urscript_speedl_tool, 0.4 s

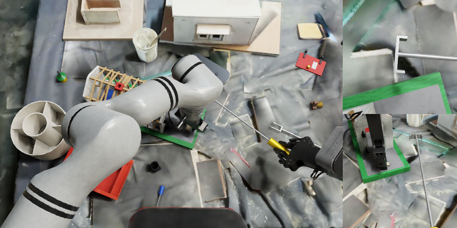R 270 771 172, -50 76 41, 64 0 77, 18. L 45 821 249, 3 100 3, 82 -1 -57, 21. Camera 853, -1 95 32, 100 1 0

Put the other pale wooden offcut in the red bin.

speedl(in_tool([0.000, 0.000, 0.000, 0.00, 0.00, 0.00]), a=5) # right
rq_move(255) # right
speedl(in_tool([0.000, -0.001, 0.012, 0.00, 0.00, 0.00]), a=5) # left
rq_move(167) # left
